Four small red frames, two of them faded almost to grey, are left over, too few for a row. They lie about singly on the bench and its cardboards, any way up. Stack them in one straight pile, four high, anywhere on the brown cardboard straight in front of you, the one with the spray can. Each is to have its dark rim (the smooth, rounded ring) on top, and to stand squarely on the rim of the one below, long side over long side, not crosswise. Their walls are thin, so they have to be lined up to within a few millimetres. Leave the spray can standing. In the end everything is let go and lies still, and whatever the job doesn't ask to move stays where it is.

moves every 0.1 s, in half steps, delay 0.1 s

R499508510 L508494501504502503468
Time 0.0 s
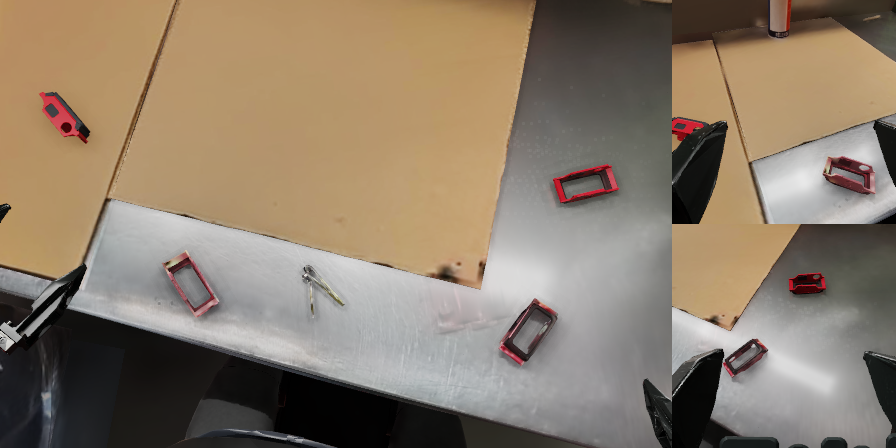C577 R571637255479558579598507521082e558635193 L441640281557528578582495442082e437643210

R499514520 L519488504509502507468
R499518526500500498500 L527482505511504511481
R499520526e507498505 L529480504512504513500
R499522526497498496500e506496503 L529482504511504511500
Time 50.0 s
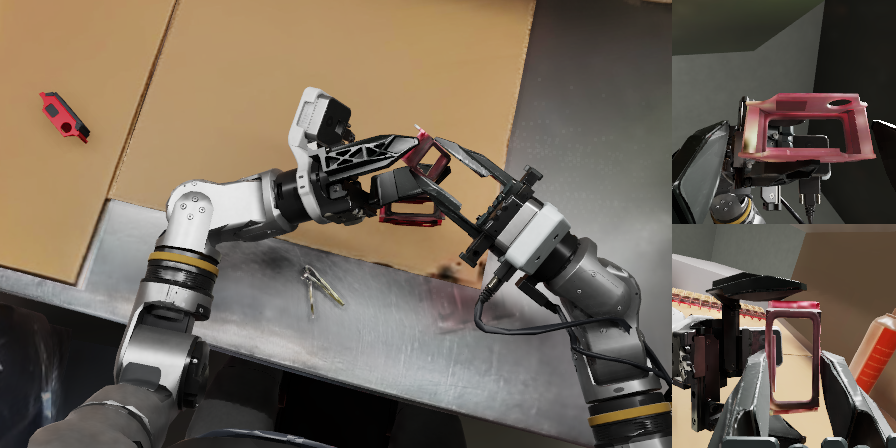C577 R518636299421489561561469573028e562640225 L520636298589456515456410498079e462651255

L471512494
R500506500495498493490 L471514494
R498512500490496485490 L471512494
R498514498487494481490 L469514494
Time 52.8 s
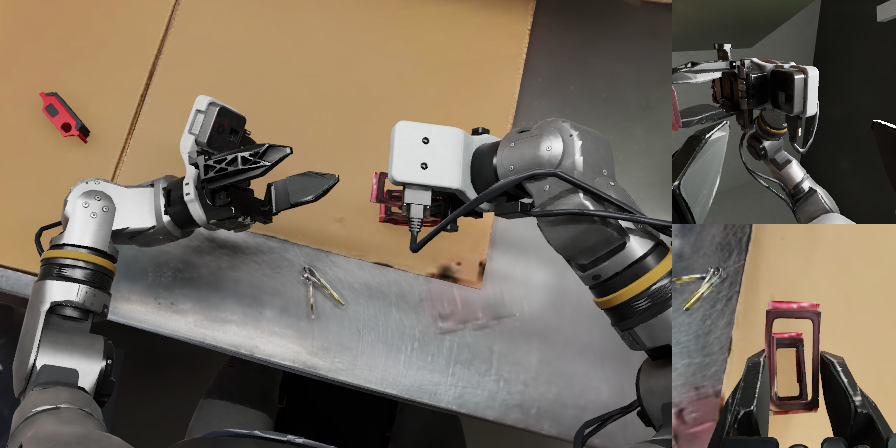C577 R516658296447584510509494599028e563618252 L496638297589456514456410499079e443646255

R505504505494500489490 L491494507
R505504505495500491490 L491492509
R505504505495500493490 L493490509
R505504505497500492490 L493488509
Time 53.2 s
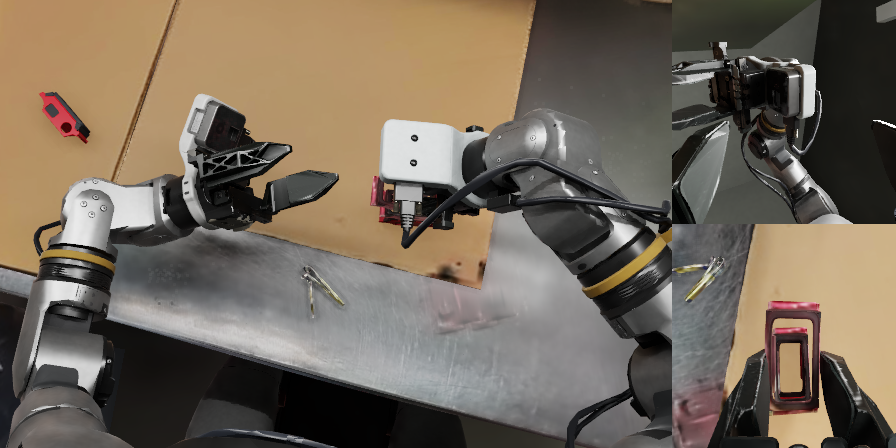C577 R516660296452588505507498600028e561617254 L496637297589456514456410499079e443646255

R505504505497500492490 L491488509
R505504505497498492490 L493488507
R503504506497498492490 L493486507
R503502506497500494490 L493488507
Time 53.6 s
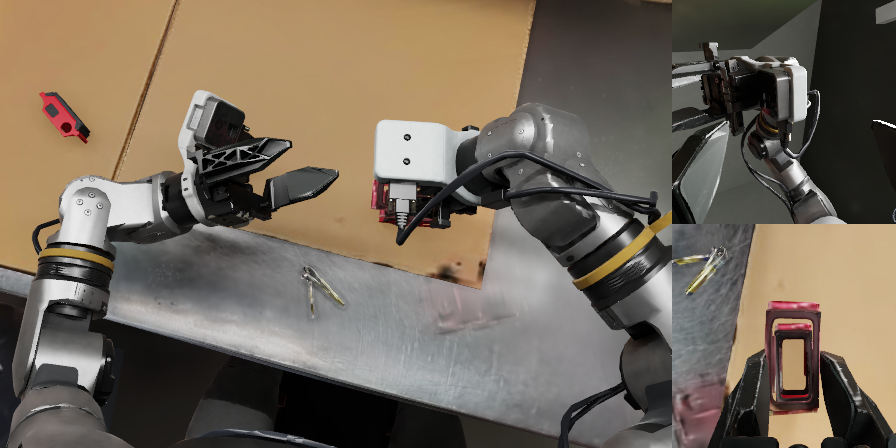C577 R516661296456590502506501600028e560617255 L496636297589456514456410499079e443646255

R503502506499500494490 L493490507
R505502505 L493494507
R503500508 L493494507
R503498508 L493496505
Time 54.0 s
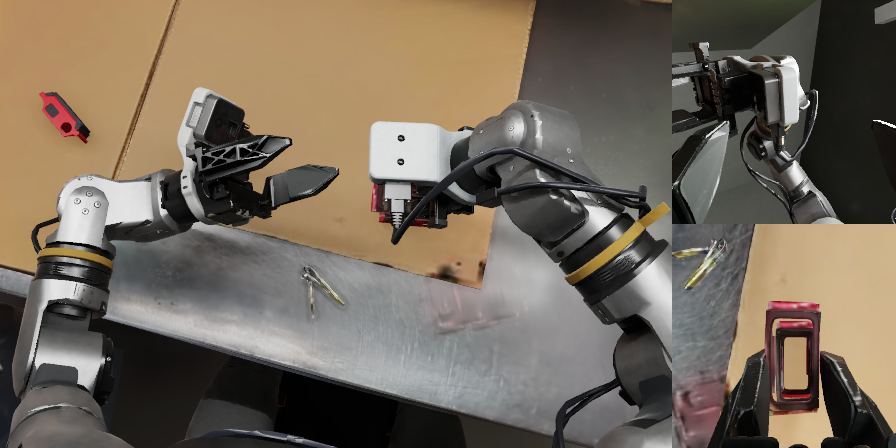C577 R516662296458591501505502600028e559617256 L496636297589456514456410499079e443646255

R503496508 L493496505
R501494506 L493496505
R501494506 L494498503
R501494506
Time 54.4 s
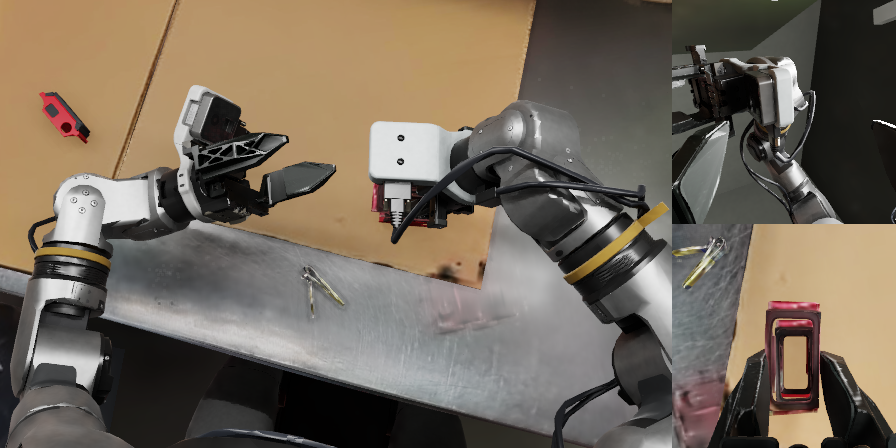C577 R516663296458591500505502600028e559617256 L495635298589456515456410498079e443646255

R501494506
R501494506
R501496504
hold
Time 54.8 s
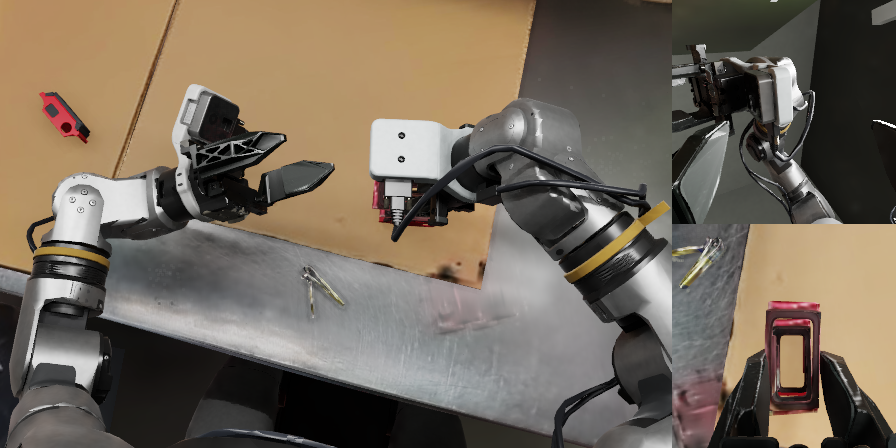C577 R517662297458591501506501600028e559617256 L495635298589456515456410498079e443646255

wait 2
R504500499498498500490
R506502499
R508504501500496498490
R510504499
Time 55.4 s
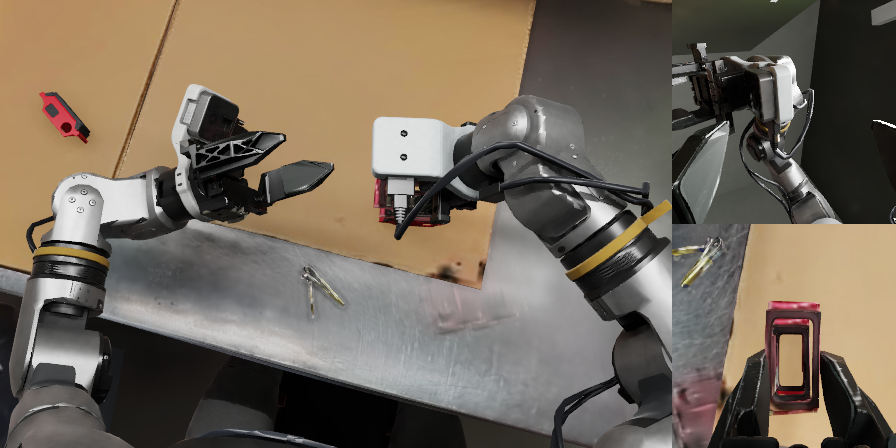C577 R517662297458591501504501600027e559617256 L495635298588456515456410498079e443646255

R512506498
R512506498500498498490
R508510497
R508512497
